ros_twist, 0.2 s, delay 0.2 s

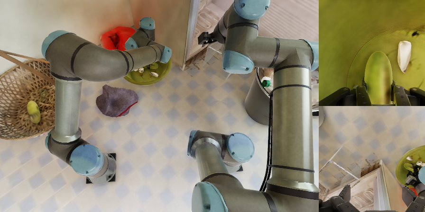R 369 -233 425, 48 0 -88, 0 100 -1, 87. L 610 38 31, -3 3 -100, -91 40 3, 36. Camera -184 16 991, 46 -2 -89, -8 -100 -2

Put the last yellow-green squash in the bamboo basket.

right_twist: {linear: {x: 0.000, y: 0.000, z: 0.000}, angular: {x: 0.00, y: 0.00, z: 0.00}}
right_gripper: {position: 0.087}
left_twist: {linear: {x: -0.164, y: -0.055, z: 0.493}, angular: {x: -0.40, y: 0.16, z: 0.30}}
left_gripper: {position: 0.000}
